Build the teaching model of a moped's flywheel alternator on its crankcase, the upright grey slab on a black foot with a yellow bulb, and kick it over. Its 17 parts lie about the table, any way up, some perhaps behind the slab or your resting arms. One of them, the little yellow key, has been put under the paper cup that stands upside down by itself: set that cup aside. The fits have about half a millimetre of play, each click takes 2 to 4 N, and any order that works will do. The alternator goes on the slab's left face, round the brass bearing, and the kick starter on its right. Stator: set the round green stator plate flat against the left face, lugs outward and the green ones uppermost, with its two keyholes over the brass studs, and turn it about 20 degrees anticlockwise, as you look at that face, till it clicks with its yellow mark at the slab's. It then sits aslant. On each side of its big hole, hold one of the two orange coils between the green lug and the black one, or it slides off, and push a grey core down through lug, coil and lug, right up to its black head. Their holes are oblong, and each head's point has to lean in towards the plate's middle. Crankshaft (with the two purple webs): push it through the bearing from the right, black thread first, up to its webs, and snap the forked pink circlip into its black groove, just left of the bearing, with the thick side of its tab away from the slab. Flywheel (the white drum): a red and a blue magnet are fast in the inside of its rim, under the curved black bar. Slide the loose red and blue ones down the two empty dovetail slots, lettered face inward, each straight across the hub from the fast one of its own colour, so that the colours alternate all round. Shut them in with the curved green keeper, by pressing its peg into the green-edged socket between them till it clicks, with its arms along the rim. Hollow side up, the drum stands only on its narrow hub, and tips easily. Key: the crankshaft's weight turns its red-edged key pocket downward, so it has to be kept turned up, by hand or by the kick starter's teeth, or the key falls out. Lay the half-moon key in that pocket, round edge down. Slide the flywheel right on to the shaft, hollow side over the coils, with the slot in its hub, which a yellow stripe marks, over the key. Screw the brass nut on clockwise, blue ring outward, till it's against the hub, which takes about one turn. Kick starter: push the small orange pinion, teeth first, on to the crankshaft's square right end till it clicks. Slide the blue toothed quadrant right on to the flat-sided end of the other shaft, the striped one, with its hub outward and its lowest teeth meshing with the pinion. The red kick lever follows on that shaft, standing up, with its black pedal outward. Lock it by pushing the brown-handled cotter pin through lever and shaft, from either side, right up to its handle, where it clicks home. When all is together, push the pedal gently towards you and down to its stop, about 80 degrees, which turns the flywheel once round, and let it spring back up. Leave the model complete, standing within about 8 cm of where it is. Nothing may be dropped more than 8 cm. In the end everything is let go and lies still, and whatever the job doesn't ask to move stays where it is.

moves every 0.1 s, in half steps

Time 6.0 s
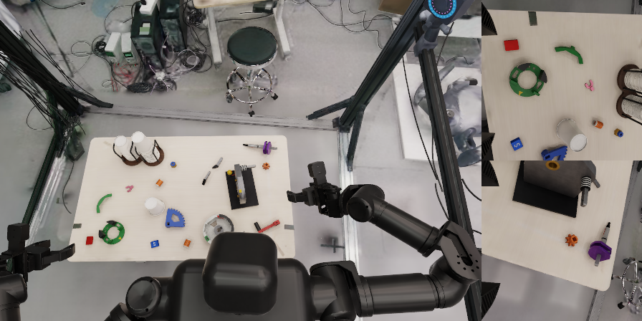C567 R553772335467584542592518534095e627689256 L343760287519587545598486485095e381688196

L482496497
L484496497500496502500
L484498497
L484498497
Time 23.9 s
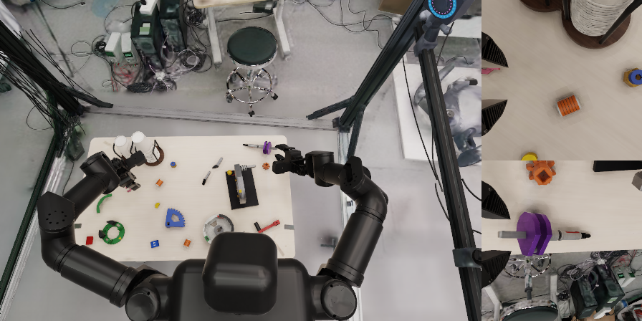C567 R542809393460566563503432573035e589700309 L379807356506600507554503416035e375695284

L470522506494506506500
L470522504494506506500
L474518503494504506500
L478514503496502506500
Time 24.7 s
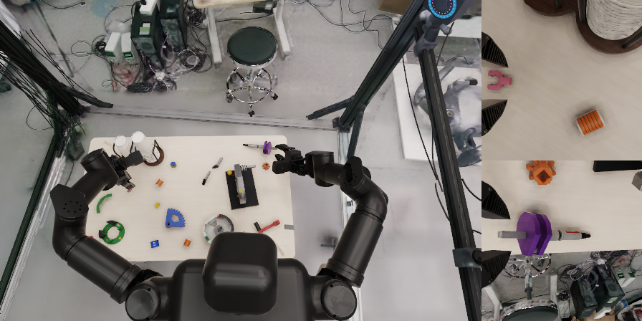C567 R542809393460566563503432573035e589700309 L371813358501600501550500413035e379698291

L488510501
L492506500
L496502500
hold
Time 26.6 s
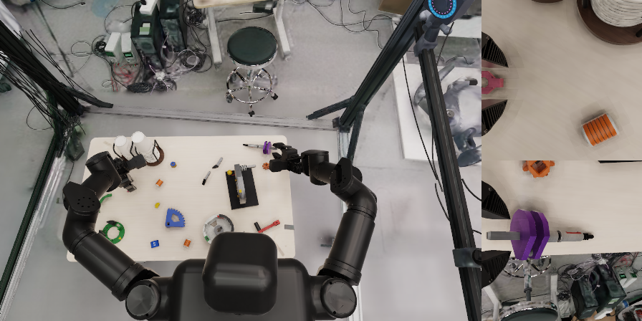C567 R540814398460566564502431572035e584707310 L370822358500600499547499412035e383704294

R494508508 L500512500
R490508507 L500512502
R490506505 L500510500
R492504504 L502508502
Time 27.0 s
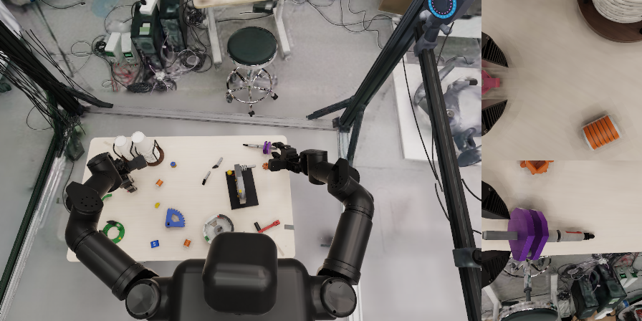C567 R539816400461566564502431572035e582709311 L370824357500600499547499412035e384706295

R494506504 L500506502
R492504504500500502466 L500504502500502502465
R492502502500500502466 L500502500500500502465
R494500500498500502475 L502500500500500500475
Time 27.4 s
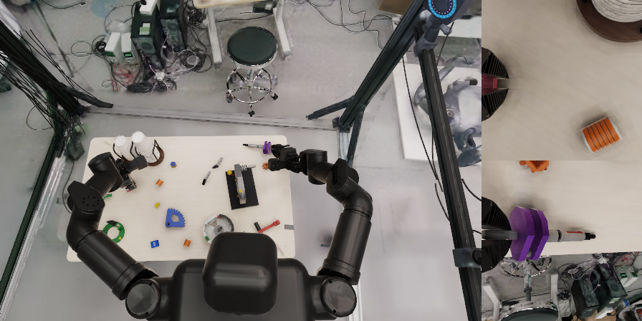C567 R539816400460566564503431572010e582710311 L370825358499600499546500411010e384706295

R494500498498500500491 L500500500500500500491
R494500500500500500491 L500500500500500500491
R494500500500500502491 L500500500500500500491
R494500500
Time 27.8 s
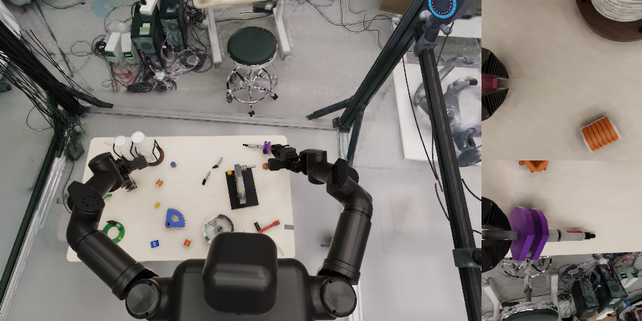C567 R539816400461566564503431573010e582710311 L370825358500600499546499411010e384706295

R496500500
R496500500
R496500500
R496500498
R496500498
R496500500
R496500500
R496500500
R496500500
R496500500
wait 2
R498474498504496500491 L514486497500502498491
R498450496508494500491 L528470494502506498491
R504428494514492503491 L551468491504510494491
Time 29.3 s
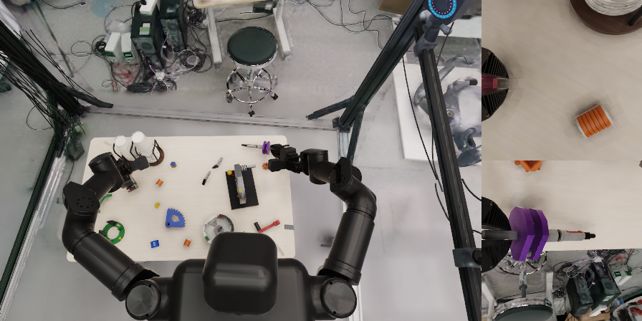C567 R537811399458563565501429570010e584706310 L374822357500600500544500410010e382703294

R507424488518490505491 L567476488504512492491
R507432482518490505491 L569482486504512494491
R507440474518490503491 L569480488504514494491
R506444466520490505491 L571480486504514492491
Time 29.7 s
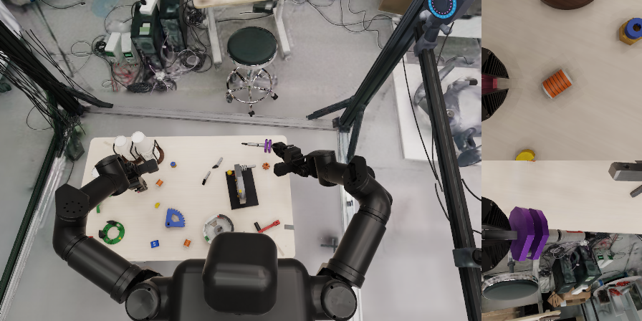C567 R538798394451553569498420561010e591697308 L387818354505600502535501406010e379698290

R508446462520488505491 L571480486504514492491
R507464474514492503491 L547486491502510496491
R508470470514494503491e531488478 L548482493502510496491
R508468456518490505491 L559478489504512494491
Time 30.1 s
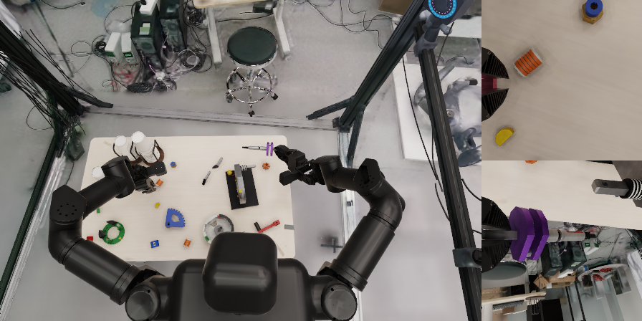C567 R539791387444544570496414551010e597693304 L399815352509600504528501404010e377696288

R511466449520490507491 L573476488504514492491
R508476468514494503491 L546484493502508494491
R508486464514492503491 L546480495504510494491
R509484454518490505491 L556474493504512494491
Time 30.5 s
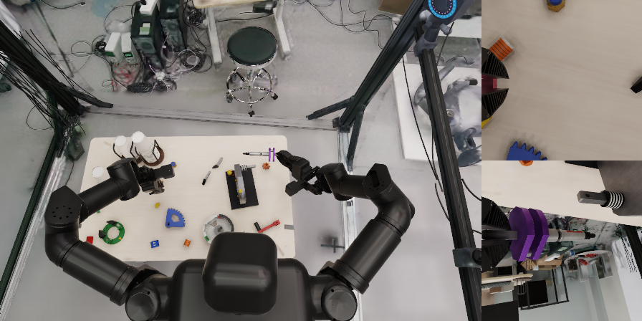C567 R540786378438534571496408540010e602693300 L409811349513599505520502402010e377694287

R513490441518490505491 L573470490504514492491
R510494460512492503491 L548480497504510496491
R508500464514492503491 L548478497504512494491
R508502458520490505491 L558474495504514494491
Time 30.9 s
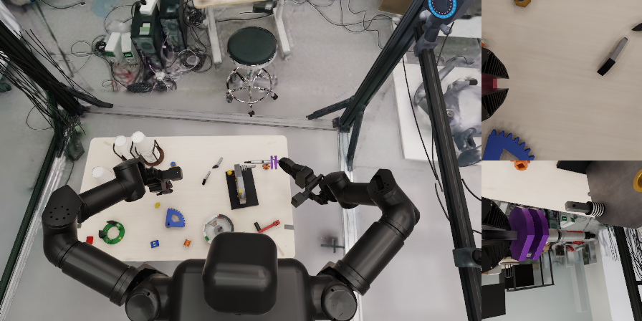C567 R541785369432524569496404529010e605694297 L420807348517598506512504401010e377693287

R513514447518490505491 L573466492504516492491
R512512465512494503491 L546476497504510494491
R509516474514494503491e506530492 L546478499504510494491
R508522470518490503491 L558474495504514494491
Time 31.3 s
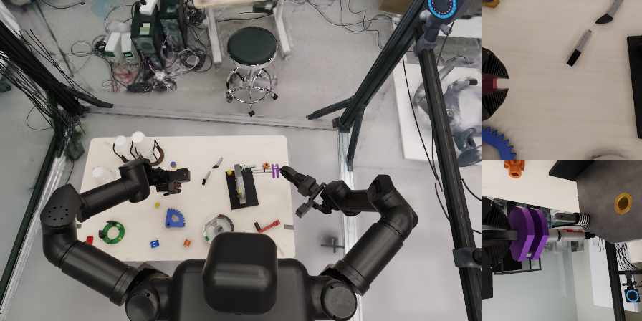C567 R542788361427515567497402518010e606700296 L431802347522597507504506400010e377691287

R510532462520488503491 L572466494506518492491
R505520476514492503491 L548474499504512494491
R501522486512494503491 L546476499504512494491
R497524490516492505491 L558472499506516492491
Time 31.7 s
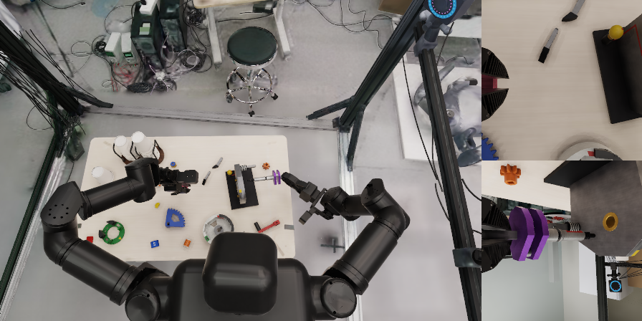C567 R543793357423506563499400507010e604708296 L442797346527596508494509401010e378690289

R497534484516490503491 L572466498507518490491
R499524490510494501491 L548476499504512494491
R492512496 L548478501504514494491
R484504499506498502491e503518490 L560474501507518490491
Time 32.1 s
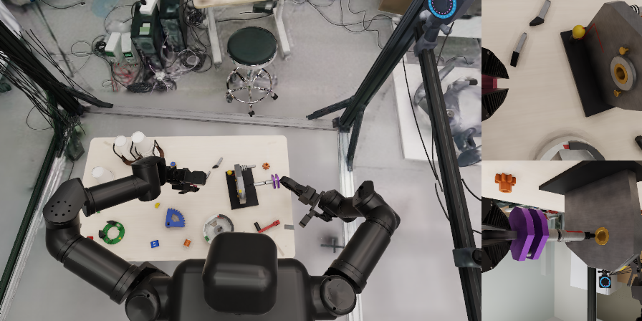C567 R542798354420502560499400502010e601715297 L453792346533594508484514402010e380688291

R478504497506498502491e503522488 L572470502507522488491
R492502500 L544484500504514494491
L542488504504514494491
L548486505504518492491
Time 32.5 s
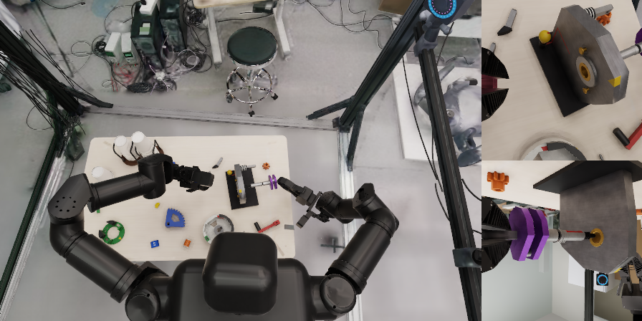C567 R540799354420501560499400500010e602717296 L464788346539592507473518405010e383688294

L552484505507520490491
L536490506504514494491
L528496506502510494491
Re509506488 L526498507504510494491
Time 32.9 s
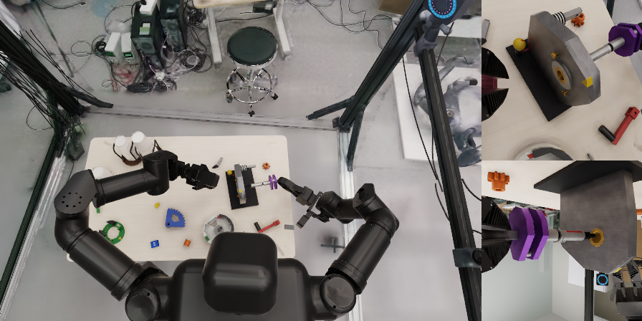C567 R540798354420500560499400500010e602717296 L471786347544590505465522409010e386688297

Re511506489 L522502505504510494491
L520500505502510496491
L516500505502508496491
L516498505502506496491
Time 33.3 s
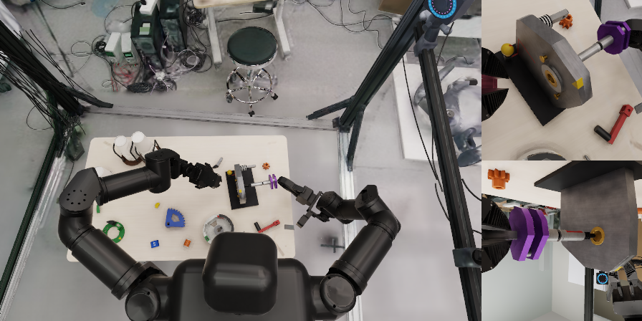C567 R540798354420500560500400500010e603717294 L475787348547588504460525412010e387689299

L516500505502506496491
L516500505502506498491
L510500505
L504498502
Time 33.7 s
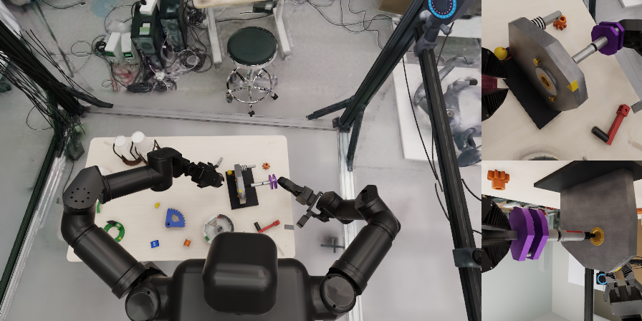C567 R540798354420500560500400500010e603717294 L477787349548588503457527414010e389690300

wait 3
R498500498
R496500496
R494500496
R492500498
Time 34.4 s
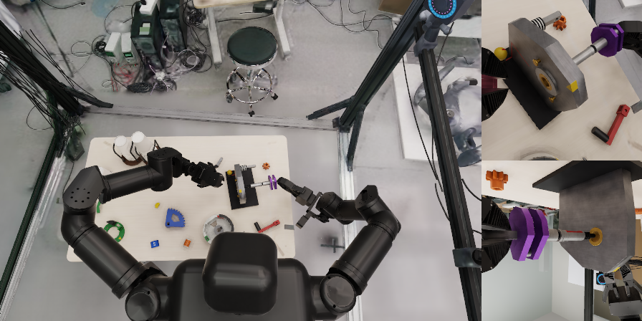C567 R539798354420500560500400500010e603717294 L477787349548588503457527414010e389690300

R494498498
R494498500
R494498500
R494498502
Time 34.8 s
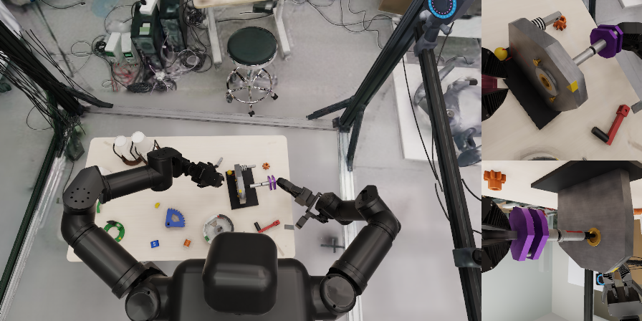C567 R538798353420500560499400500010e603717294 L477787349548588503457527414010e389690300

R492498500e504508494
R490498501e504508492
R488498499
R484500497
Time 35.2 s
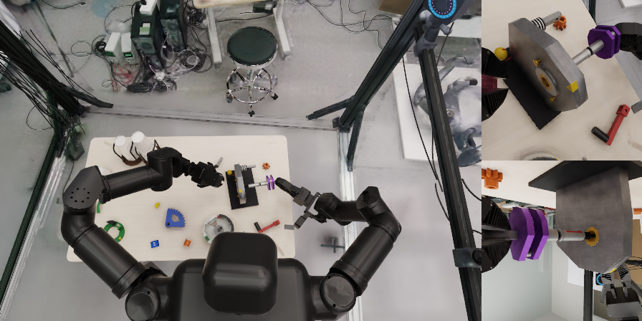C567 R537798353420500560499400500010e604718293 L477787349548588503457527414010e389690300

R484500497
R482500497
R484498499
R488498497
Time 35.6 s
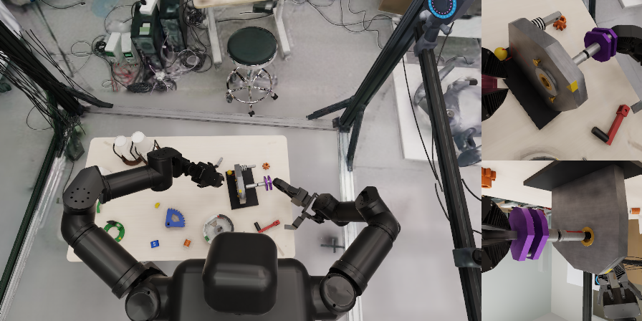C567 R534798353420500560499400500010e604718294 L477787349548588503457527414010e389690300

R490500499
R492500500
R492500500
R492500500
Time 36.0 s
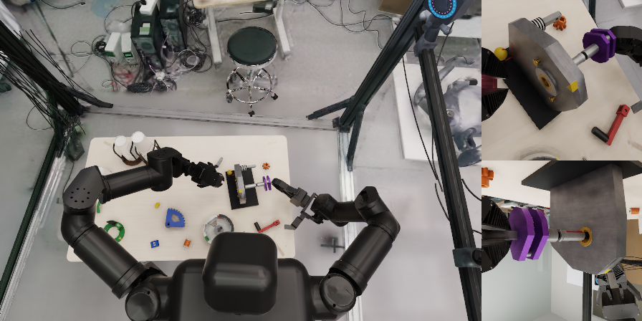C567 R533798353420500560499400500010e603718294 L477787349548588503457527414010e389690300

R492498500
R492498500
R492498500
R490498501
